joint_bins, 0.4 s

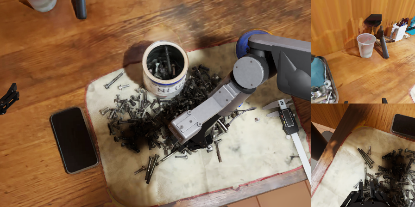R joints 89 40 -121 -92 42 -5 52, 317 -41 55, -31 54 -78, 86 51 0, 12. L joints 8 19 -21 -116 1 54 -42, 466 331 127, 79 -21 -58, -25 -97 1, 70. Camera 115 37 1056, 29 -3 -96, -12 -99 0

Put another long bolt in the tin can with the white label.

122 128 127 132 128 121 127 42 128 128 128 128 128 128 128 255
